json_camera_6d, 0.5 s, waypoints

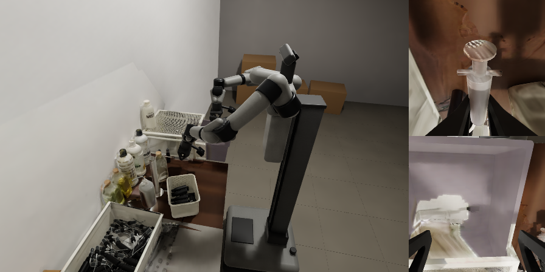R 72 -78 1471, 1 86 51, -16 51 -85, 89. L -130 125 1417, -30 75 59, -15 57 -81, 17. Camera 982, 0 -83 -56
{"right": {"position": [0.072, -0.078, 1.471], "rotation": [0.986, 0.078, -0.145, -0.164, 0.505, -0.847], "gripper": 0.089}, "left": {"position": [-0.130, 0.125, 1.417], "rotation": [0.941, 0.333, 0.060, -0.151, 0.572, -0.806], "gripper": 0.017}}

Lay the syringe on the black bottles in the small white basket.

{"right": {"position": [0.072, -0.078, 1.471], "rotation": [0.986, 0.078, -0.145, -0.164, 0.505, -0.847], "gripper": 0.089}, "left": {"position": [-0.083, 0.079, 1.333], "rotation": [0.863, 0.028, 0.504, 0.418, 0.520, -0.745], "gripper": 0.000}}
